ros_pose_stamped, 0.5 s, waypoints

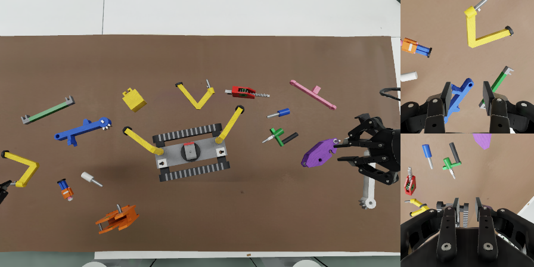R 472 -337 266, -3 33 -94, -97 -23 -5, 29. L 405 535 193, 27 10 -96, 58 78 25, 43. Camera 462 0 748, 11 0 -99, 0 -100 0
right_pose: {position: {x: 0.4725, y: -0.3371, z: 0.2656}, orientation: {x: -0.775, y: 0.610, z: 0.113, w: 0.123}}
right_gripper: {position: 0.0291}
left_pose: {position: {x: 0.4049, y: 0.5347, z: 0.1929}, orientation: {x: 0.318, y: 0.937, z: 0.092, w: 0.114}}
left_gripper: {position: 0.0433}

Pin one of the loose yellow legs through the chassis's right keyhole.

right_gripper: {position: 0.0290}
left_pose: {position: {x: 0.3997, y: 0.6042, z: 0.1068}, orientation: {x: 0.286, y: 0.957, z: 0.039, w: 0.009}}
left_gripper: {position: 0.0431}
